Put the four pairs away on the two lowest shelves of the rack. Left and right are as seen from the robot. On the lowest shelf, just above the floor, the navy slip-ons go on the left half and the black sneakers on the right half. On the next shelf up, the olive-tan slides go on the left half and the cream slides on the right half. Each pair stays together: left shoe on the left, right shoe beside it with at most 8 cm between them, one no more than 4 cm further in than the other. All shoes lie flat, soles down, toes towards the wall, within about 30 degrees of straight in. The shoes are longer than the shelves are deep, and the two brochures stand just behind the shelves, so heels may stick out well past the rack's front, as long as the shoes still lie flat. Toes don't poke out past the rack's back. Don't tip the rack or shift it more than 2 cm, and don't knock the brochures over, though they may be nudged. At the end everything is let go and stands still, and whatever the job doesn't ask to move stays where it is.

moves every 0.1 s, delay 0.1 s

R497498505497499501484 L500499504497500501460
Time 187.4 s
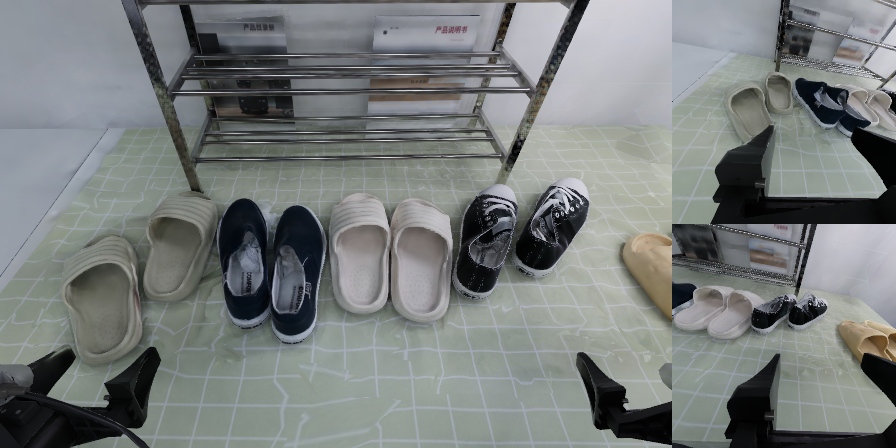C547 R582603291506543590598483501100 L435601295511537592598483495101

R495496511493499503484 L499498508494500502460
R489489523486498506491 L498494518487500505460
R484479534483498509500 L498488526483500506460
R484479535485499508500 L499487530481500507460
R486485531488500507500 L499488530481500507463
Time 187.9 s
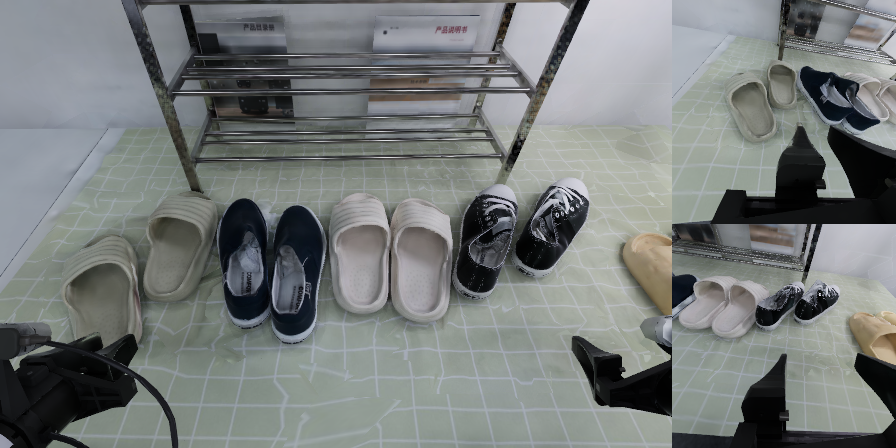C547 R579600299501561579599491506084 L434600301508556583599488499022

R489492524492502504500 L502494522486499505479
R490497520493504502500 L505499515489499503500
R491500519494506501500 L508502511492497502500
R493501520494508501500 L511501511492496502500
R491503524495511501500 L516501514493493502500
